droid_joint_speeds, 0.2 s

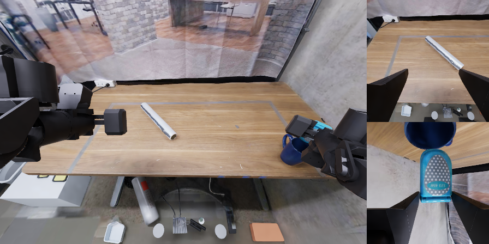R joints -18 72 45 3 19 -172, 362 -423 209, 73 -57 -38, 61 79 0, 49. L joints 1 70 73 -44 1 1, 353 258 268, 76 1 -65, 1 -100 0, 86. Camera 88 20 540, 68 1 -73, 1 -100 -1

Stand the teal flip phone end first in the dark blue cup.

[-0.13, 0.04, -0.27, 0.33, -0.12, -0.05, 0.55, 0.00, 0.00, 0.00, 0.00, 0.00, 0.00, 0.00]
